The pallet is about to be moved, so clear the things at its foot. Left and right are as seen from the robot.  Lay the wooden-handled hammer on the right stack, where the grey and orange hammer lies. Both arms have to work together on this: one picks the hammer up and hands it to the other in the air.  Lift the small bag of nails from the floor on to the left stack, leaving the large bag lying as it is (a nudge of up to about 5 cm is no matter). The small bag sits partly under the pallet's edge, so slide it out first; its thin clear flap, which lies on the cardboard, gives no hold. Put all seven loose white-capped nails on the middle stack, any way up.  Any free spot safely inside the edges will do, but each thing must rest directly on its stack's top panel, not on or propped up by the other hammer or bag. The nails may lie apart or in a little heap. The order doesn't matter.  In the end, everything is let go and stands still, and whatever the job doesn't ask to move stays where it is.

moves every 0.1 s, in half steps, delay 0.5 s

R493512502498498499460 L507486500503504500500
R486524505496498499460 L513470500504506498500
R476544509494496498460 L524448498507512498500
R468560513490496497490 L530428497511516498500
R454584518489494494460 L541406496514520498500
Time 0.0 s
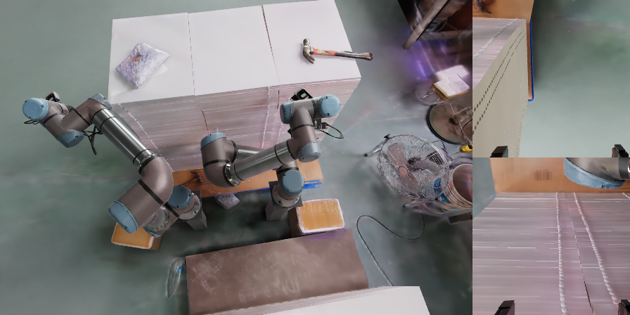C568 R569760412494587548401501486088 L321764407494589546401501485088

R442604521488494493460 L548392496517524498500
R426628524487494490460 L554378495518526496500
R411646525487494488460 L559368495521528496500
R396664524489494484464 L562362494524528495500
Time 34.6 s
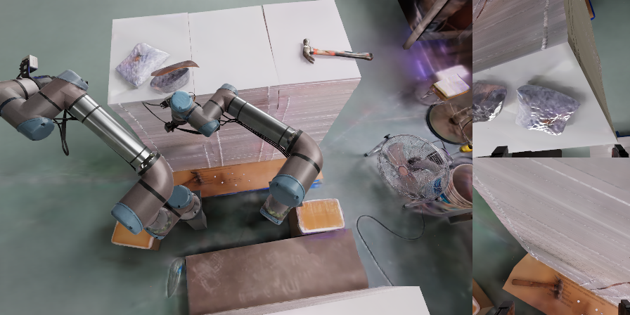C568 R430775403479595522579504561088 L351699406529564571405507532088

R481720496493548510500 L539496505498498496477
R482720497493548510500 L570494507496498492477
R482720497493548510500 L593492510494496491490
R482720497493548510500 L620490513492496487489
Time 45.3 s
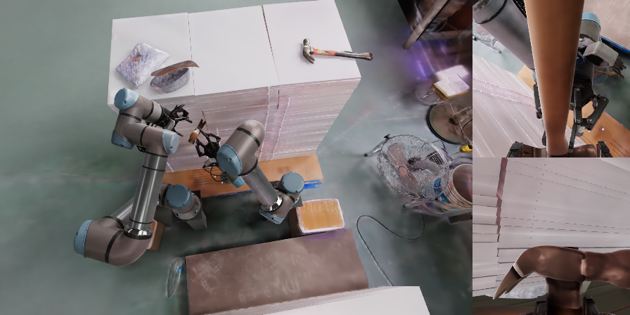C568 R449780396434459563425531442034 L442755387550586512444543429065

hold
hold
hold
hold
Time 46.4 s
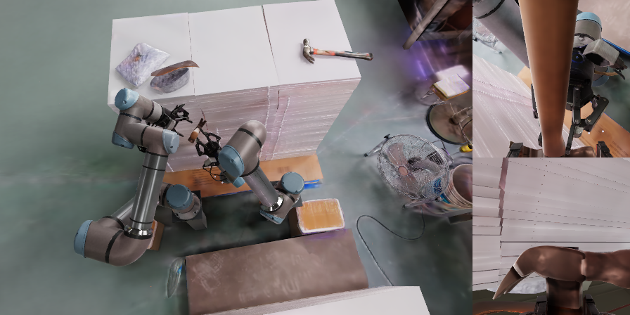C568 R449777396435457563424530442034 L443755387550586512445542428065

L535556507
L528546506
L522538504
L516526502500500500460
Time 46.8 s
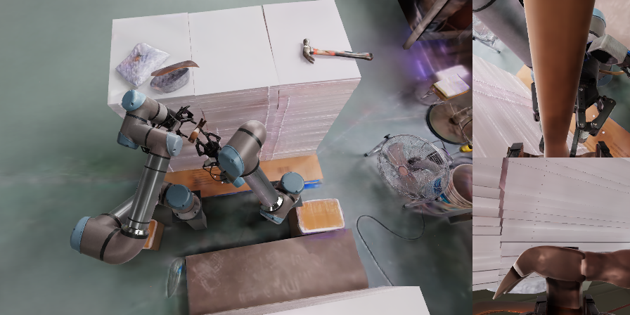C568 R449777396435457563424530442034 L447761389550586511445541428065

L510516500500500500460
L506508499500500500460
L503504500
L500502500500500500460
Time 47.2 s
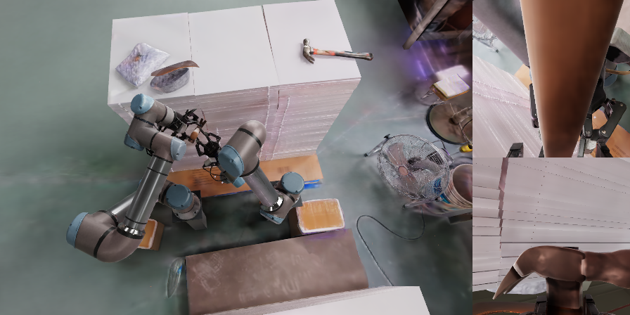C568 R449777396435457563424530442034 L451767390550586511445541428065

L500502500500500500463
L500500500500500500468
L500500500500500500468
L500500500500500500468
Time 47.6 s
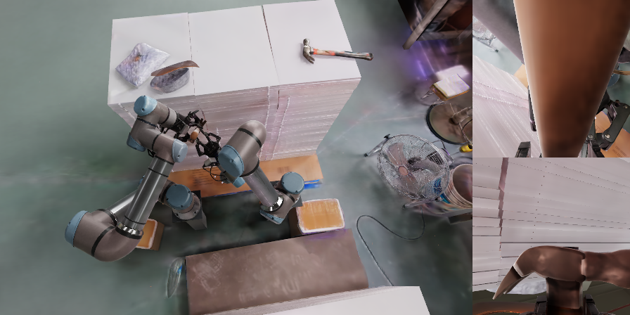C568 R449777396435457563424530442034 L452771390550586511445541428045

hold
R501500498500500500529
R501500498500500500529
R521514478500500500529
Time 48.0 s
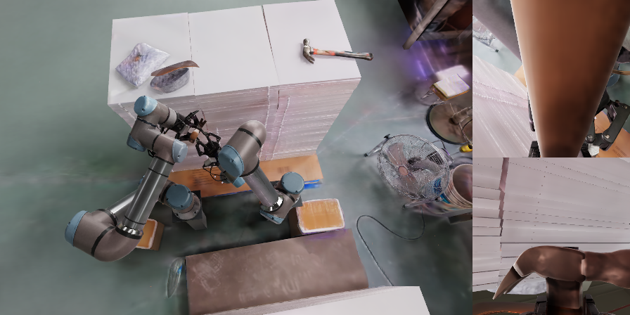C568 R449777396435457563424530442034 L452771390550586511445541428033

R541526459500500500529
R561520449517502500522
R576508442533504503507
R589480449554512505500
R598454456568518506500
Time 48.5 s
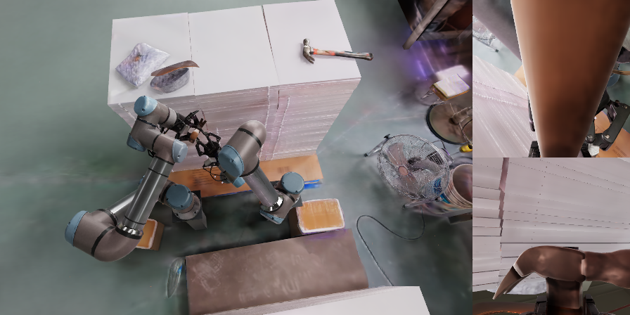C568 R449777396435457563424530442037 L452771390550586511445541428033

R604428468578526506500
R607408481582534507500
R612390492584542508500
R616376500584548508500
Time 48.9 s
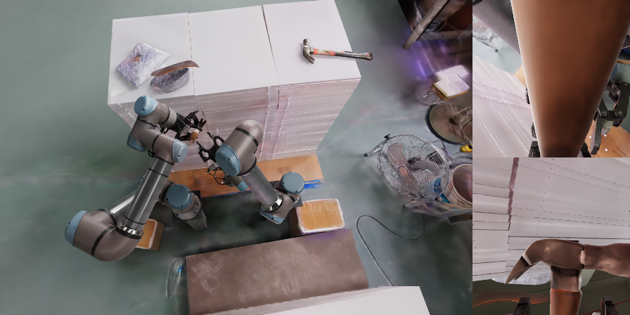C568 R456779391436453561424533445063 L452771390550586511445541427033

R624366506581556509500 L515480504503502502490
R630360511577560511500 L527462508504504505490
R642358512574564511500 L548436513507508508490
R649358512570568510500 L564414518510510510490
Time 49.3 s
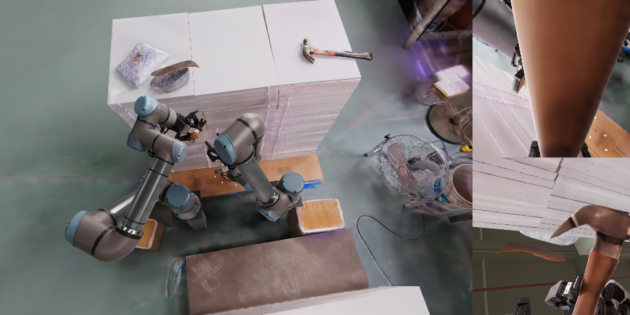C568 R466773387441437551419543460063 L452771390550586511445541427033

R660360508567572511500 L585390524513514512490
R666362506563576513500 L600370530518516513490
R676368500560578513500 L614356538521518516490
R684372496556580515500 L625348544524518518490
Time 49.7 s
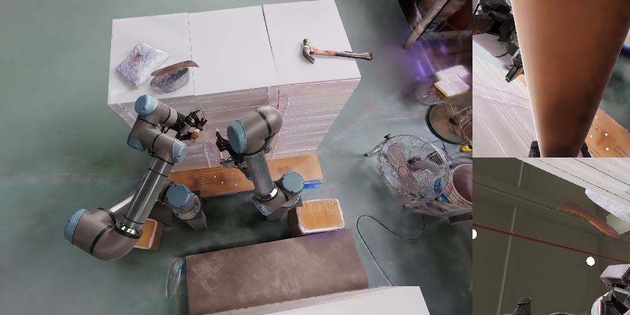C568 R481758388454419537412548494063 L453770390549586511444541428033

R693376490554580515500 L633346556527518521490
R700380484550582517500 L639348565529518522490
R711388474547582518500 L641358582530518523490
R718394464544582518500 L643368596532518524490
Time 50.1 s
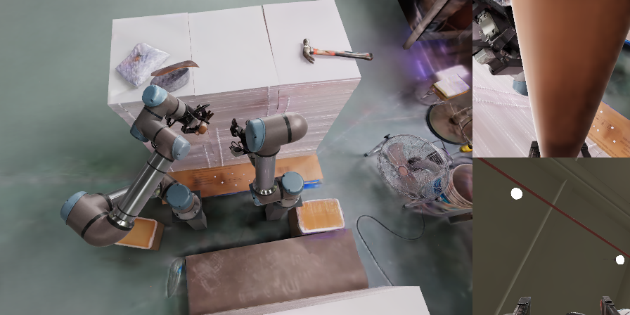C568 R502738390468408521415538537063 L463757393545588513438542434033

R723404451540582520500 L644386614533518525490
R726414440539580522500 L643400629535518527490
R727428426535580524500 L641420645535518527490
R726438413532580527500 L637436657535518527490
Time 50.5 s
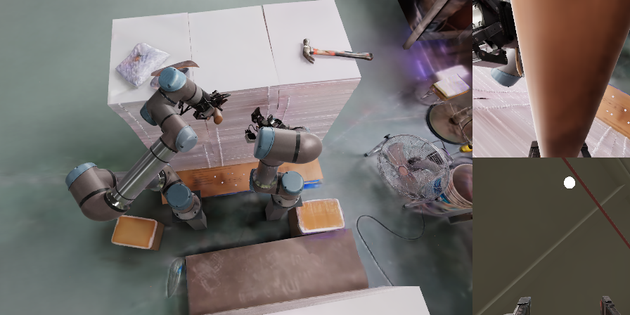C568 R522725390479403510429522566063 L476740398540590519431543442033

R724452396530578530500 L633456669533516525490
R721464381527578533500 L628470675533516525490
R714480363525578537500 L626482681533516525490
R709492350524576541500 L620492686533516525490
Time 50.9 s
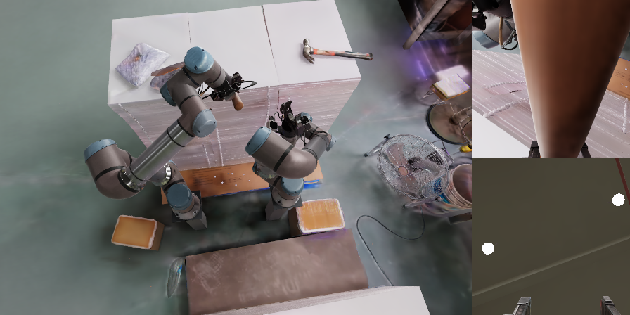C568 R552711386490401497458501591063 L495723413532590529421542455033

R700504335522574547500 L618502689532518524490
R693516325523572552500 L614510691532518524490
R683524315522570557500 L611518692532518524490
R675532309521568561500 L610524693532518524490
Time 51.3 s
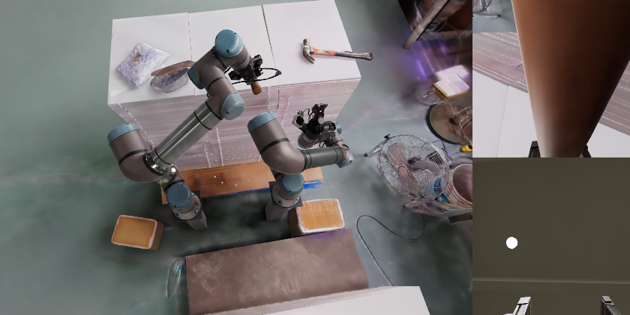C568 R580705375500401487491487599063 L511717432525588540414539467033

R668538301519564564500 L607534694533518525490
R662542296519562567500 L605540692533518525490
R657544293517558570500 L602550690532518527490
R651548291516556572500 L599558688531518529490
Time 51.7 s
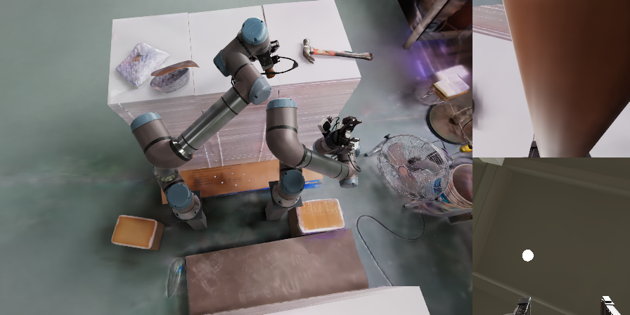C568 R605704357512404476525480595063 L526716454519584550408534479033

R648550288514552574500 L590570676530518530490
R645552286512550574500 L581578664527518531490
R636550290509548574500 L566590635524518531490
R631548293506544575500 L554600611519516532490
